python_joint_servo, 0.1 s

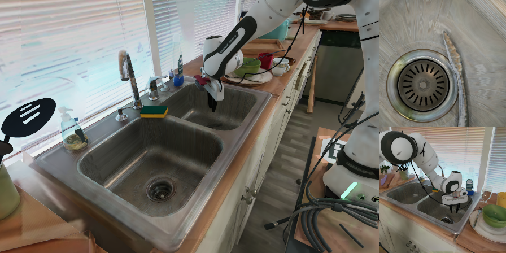R joints -15 28 0 -113 -2 143 -16, 592 -157 -73, 0 0 -100, 74 -67 0, 34. Camera 199 654 445, 45 -68 -58, -85 -53 -3
arm.servo_j([-0.262, 0.496, -0.001, -1.968, -0.031, 2.492, -0.285])
arm.gripper.move(0.034)

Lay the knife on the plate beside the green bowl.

arm.servo_j([-0.239, 0.560, -0.025, -2.007, -0.061, 2.631, -0.246])
arm.gripper.move(0.035)
